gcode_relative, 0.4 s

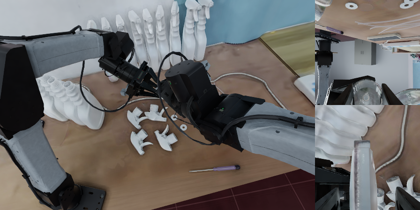R 326 53 163, 67 48 -57, -17 -65 -75, 57. L 332 86 141, -19 -87 -46, 98 -20 -3, 30. Camera 42 -1 552, 50 17 -85, 18 -98 -9

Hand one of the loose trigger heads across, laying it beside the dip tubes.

T1 G91 G1 X-1.2 Y-3.5 Z-14.0 A-0.8 B1.3 C0.8 S56.2
T2 G91 G1 X0.2 Y0.2 Z-0.4 A0.0 B0.0 C0.0 S17.6
